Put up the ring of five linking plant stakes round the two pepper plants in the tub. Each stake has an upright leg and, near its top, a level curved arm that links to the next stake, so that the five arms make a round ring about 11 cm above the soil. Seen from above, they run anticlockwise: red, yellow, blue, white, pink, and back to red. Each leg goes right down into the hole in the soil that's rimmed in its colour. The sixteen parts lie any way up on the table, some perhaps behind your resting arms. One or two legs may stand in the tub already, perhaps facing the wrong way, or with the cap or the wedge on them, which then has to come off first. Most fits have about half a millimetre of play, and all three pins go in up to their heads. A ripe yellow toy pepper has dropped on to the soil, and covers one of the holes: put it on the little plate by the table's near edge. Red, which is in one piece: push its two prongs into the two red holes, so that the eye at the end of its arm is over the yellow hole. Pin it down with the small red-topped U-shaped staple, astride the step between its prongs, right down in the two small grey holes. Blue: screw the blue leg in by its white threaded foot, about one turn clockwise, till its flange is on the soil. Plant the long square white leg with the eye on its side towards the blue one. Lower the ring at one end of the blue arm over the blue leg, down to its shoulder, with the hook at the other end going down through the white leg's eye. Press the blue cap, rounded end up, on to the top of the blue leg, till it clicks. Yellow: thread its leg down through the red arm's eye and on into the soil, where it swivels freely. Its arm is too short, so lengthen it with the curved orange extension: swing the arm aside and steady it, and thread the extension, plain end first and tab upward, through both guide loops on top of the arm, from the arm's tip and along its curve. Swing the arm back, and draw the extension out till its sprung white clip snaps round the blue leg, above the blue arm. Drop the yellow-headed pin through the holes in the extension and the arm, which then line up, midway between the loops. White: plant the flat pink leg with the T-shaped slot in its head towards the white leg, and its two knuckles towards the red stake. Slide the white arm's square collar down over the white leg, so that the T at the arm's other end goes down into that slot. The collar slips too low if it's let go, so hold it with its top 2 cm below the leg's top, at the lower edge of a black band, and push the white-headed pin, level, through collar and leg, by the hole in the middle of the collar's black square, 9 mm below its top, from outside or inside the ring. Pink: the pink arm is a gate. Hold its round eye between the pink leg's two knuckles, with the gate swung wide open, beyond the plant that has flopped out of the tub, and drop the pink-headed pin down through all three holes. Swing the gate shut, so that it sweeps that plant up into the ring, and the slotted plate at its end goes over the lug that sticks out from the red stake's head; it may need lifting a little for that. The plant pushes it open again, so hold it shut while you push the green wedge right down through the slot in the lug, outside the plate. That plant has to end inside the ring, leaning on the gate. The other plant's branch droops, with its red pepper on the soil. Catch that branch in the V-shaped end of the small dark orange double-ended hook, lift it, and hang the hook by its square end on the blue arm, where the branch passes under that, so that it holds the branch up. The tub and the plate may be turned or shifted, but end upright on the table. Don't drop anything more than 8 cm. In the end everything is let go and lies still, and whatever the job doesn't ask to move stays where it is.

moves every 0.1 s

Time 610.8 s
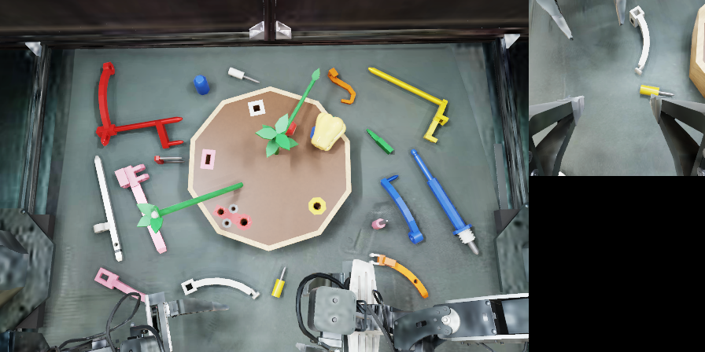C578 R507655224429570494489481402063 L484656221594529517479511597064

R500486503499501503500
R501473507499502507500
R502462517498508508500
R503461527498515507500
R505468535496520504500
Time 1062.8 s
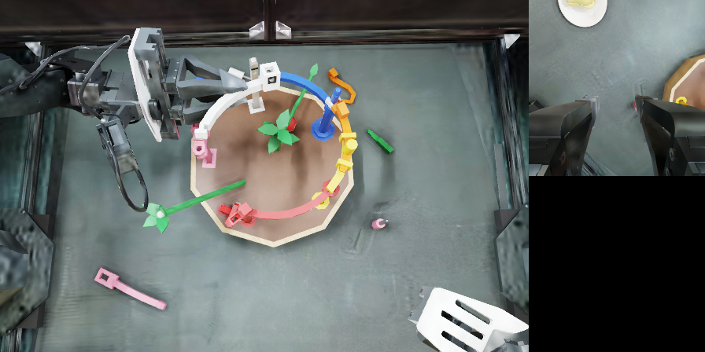C578 R545622226485599497582511444033 L491611296599501489504405531009

R509503496487519510500 L489507527519501497492
R510503497487520509500 L489509526519502496492
R510504497488520509500 L490510526518502496492
R510504497489518509500 L490517523512501497492
R509504496490516508500 L492520519506500499492
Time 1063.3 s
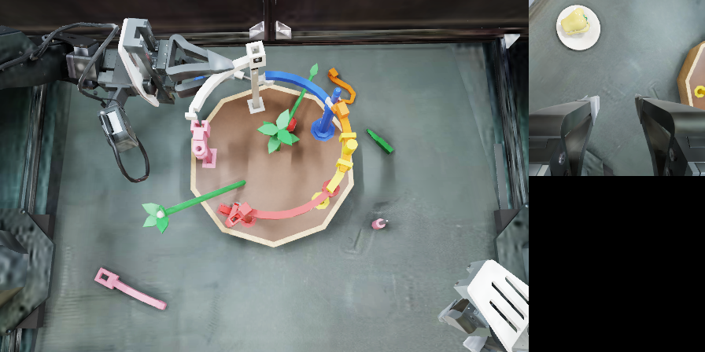C578 R551623225469594487563510423033 L487617305599500486501400502009

R507504496491514506500 L493520515502500499492
R508505497491514506500 L496511511
R509505496491513506500 L498503507
R509504496491512506500 L499499505
R505504496494508503500 L499498504
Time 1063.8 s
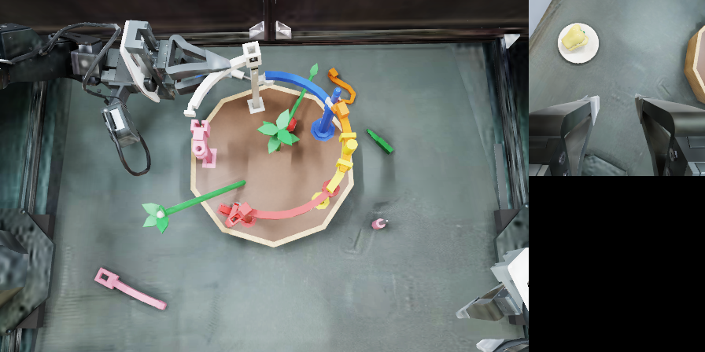C578 R555624225458589483547505412033 L486621308599500485500400499009

R503504496496506502500 L499499503
R504505496496505502500 L499498504
R505504496496506503500 L499498504
R505504497495506503500 L499498504
R504504496495506502500 L499499503
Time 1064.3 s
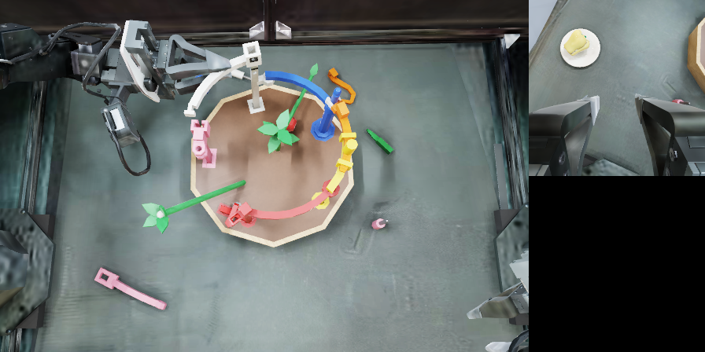C578 R558625224453586482540502408033 L486621308599500485500400499009

R502504497497504501500 L499499503
R499503497498502500500 L499499503
R498502497 L499499503
R498503497 L499499503
R497503498 L499500503
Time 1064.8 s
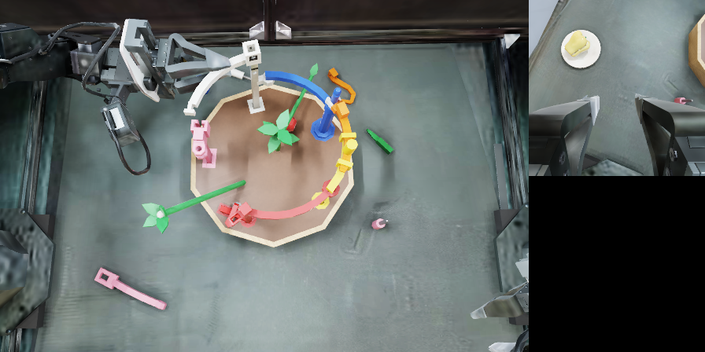C578 R559625224452586482538501408033 L486620308599500486500400500009

R497502497 L499500502
R497503497
R497503497
R497503498
R497503497
R498503497
R498502497
R497503497
R497503497
R497502497
R498503497
R498503497
R498503497
R497502498
R497502497
R498502498
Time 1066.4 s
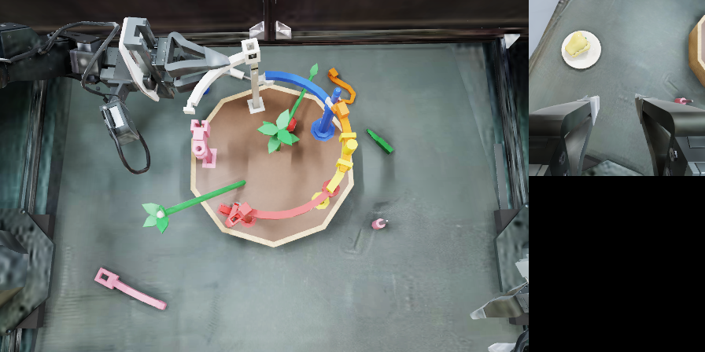C578 R559625224452586481538501407033 L486620308599500486500400501009

R498503498
R498502498
R498502499
R498502499
R498502499 L501501500501499500492
R498502498 L502501499502498500492
R498502498 L502503500502497500492
R498502498 L502503497502497500492
R498502499 L502504495
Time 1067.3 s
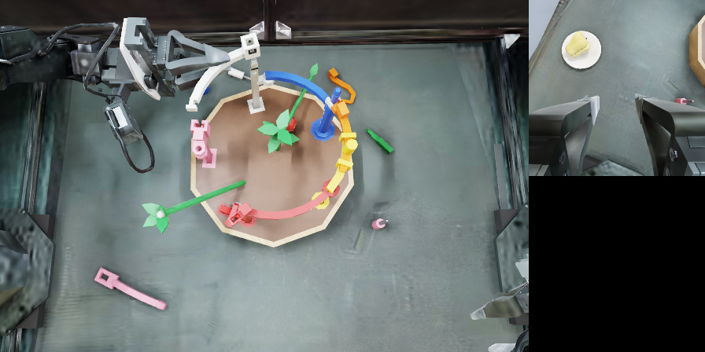C578 R559625224452586481538501407033 L486621310600499491499400500009

R498502499 L502505495
R498502499 L502504495
R498501499 L501503496
L501503495
L502503495
L501503495
L502503495
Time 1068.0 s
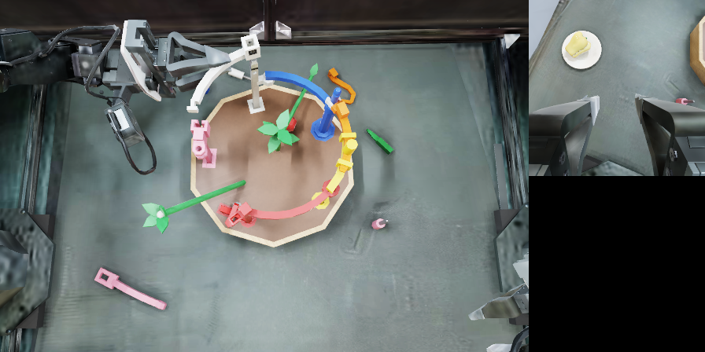C578 R559625224452586481538500407033 L486621310600499491499400499009

L502504495
L501503495
L501504495
L501504495
L502503495
L502503495
L501503496
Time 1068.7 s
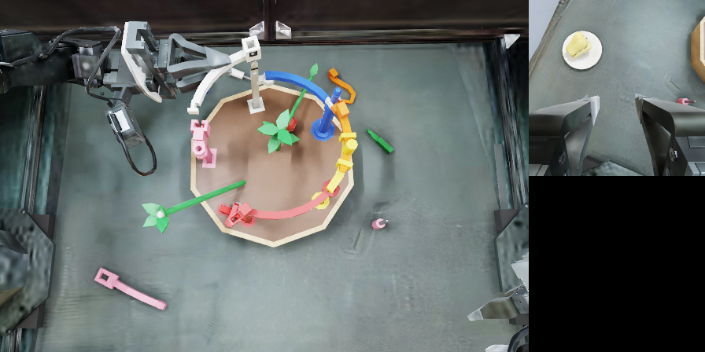C578 R559625223453586481537500407033 L486621309600499491499400499009

L501502497
L501502497
L501503497
L501502497
L501502497
L501502497
L501502497
L501503497
L501502497
L501502497
L501502497
L501501498
L500502499
L500502499
L501502498
L502502496
L502502497
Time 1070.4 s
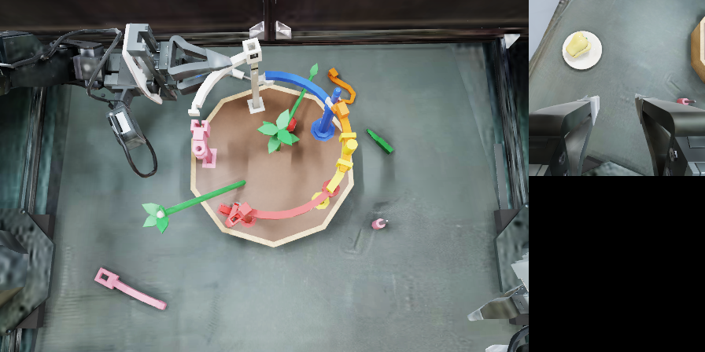C578 R559625223453586481537500407033 L486622309600499491499400499009

L501502497
L500502498
L500503499
L500503499
L500503499
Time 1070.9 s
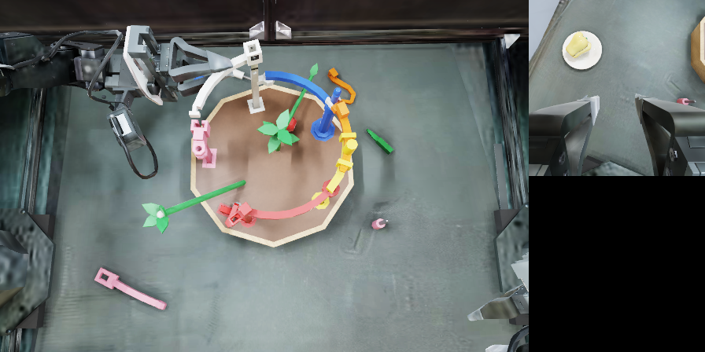C578 R559625223453586481537500407033 L486622308600499491499400499009

L501504498
L500506499
L500505499
L501506498
L500505499
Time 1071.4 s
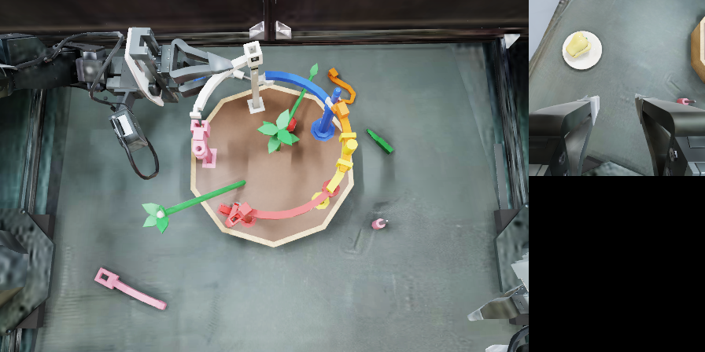C578 R559625223453586481537500407033 L486623309600499491499400499009

L500505499
L500506498
L500506499
L500506499
L499508499
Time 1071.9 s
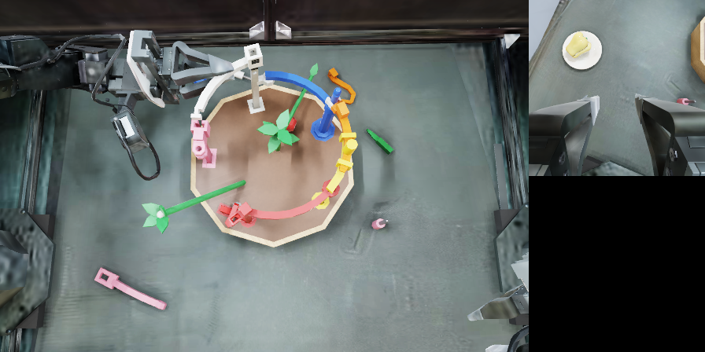C578 R559625223453586481537500407033 L486625309600499491499400499009

L499509499
L500508500
L500508499
L499508500
L500508499
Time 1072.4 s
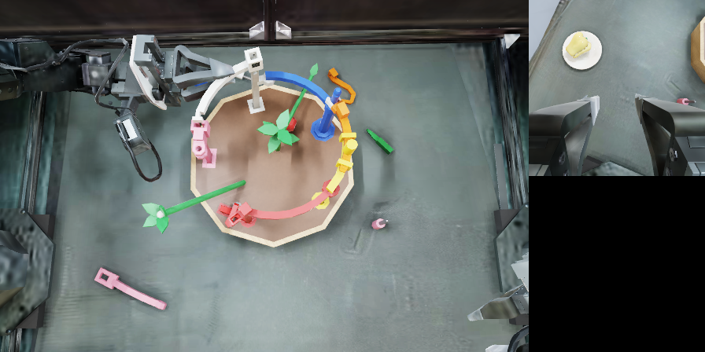C578 R559625223453586481537500407033 L486627309600499491499400499009

L499508498
L500506499
L500503499
L499503500
L499503499
L500502499
L500503499
L500502499
L500503499
L499503499
L499502499
L499502499
hold
hold
hold
L500502498
L500501498
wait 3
L500502501
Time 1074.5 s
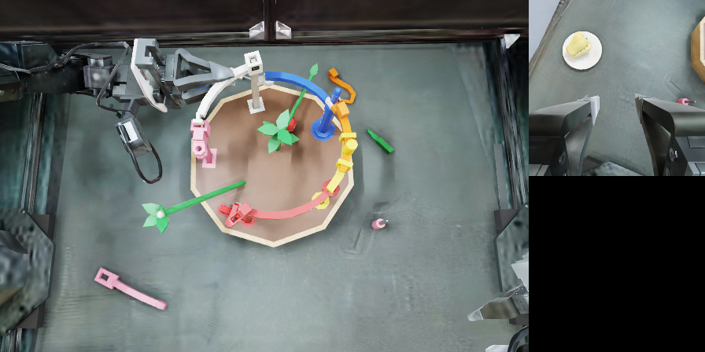C578 R559625223453586481537500407033 L486629308600499491499400499009

L499503501
L500503500
L500503499
L500503500
L500503500
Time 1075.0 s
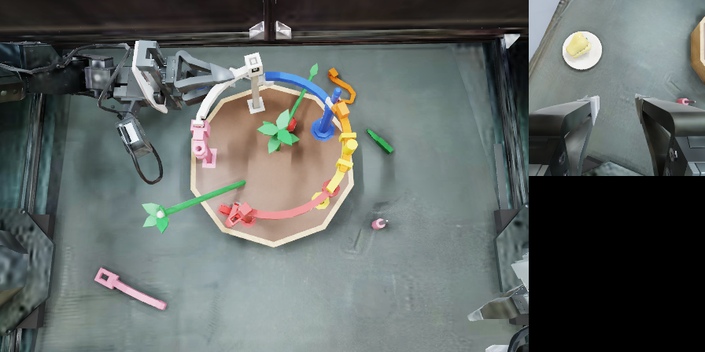C578 R559625223453586481537500407033 L486630308600500490499400499009

L500504501
L501504500
L500503500
L500502500
L500503500
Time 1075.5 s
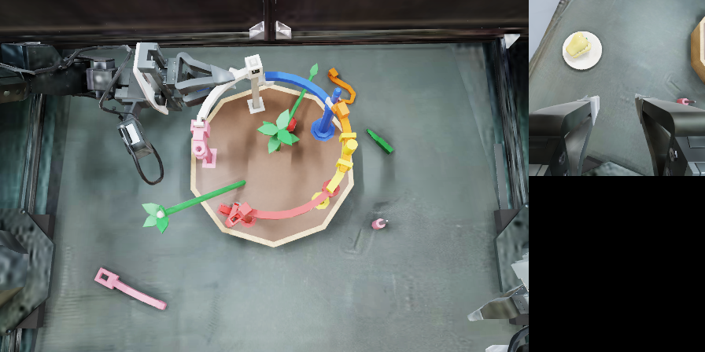C578 R559625223453586481537500407033 L486631308600500490499400499009

L500503501
L500505500
L500505501
L501506500
L500500500
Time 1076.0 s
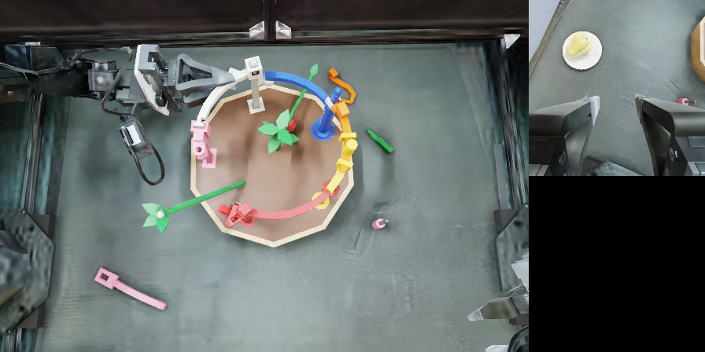C578 R559625223453586481537500407033 L486632308600499490499400499009

L500500500
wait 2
L500498500
L500499500
L500501500
L501502500
L500504500
L501506499
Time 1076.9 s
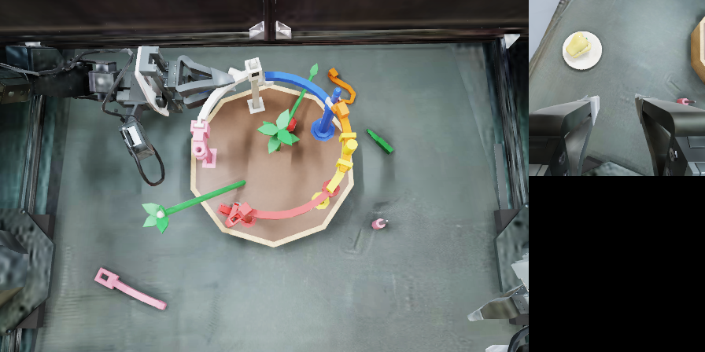C578 R559625223453586481537500407033 L486633308600500491500400499009

L500507500
L500507500
L501507499
L501507499
L500506500
